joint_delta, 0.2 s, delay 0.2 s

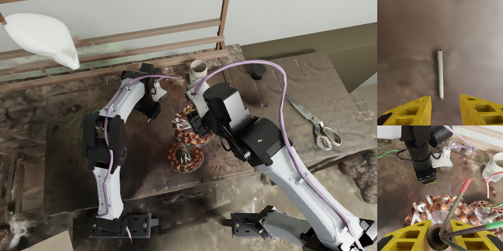R joints 39 78 86 -49 0 1, 297 -11 318, 59 47 -66, 62 -78 -1, 16. L joints -11 128 104 -65 0 21, 425 167 45, 1 0 -100, -54 -84 -1, 26. Camera 19 3 867, 39 0 -92, 0 -100 -1

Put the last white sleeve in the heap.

R500496509541501499484 L500500495498500503501
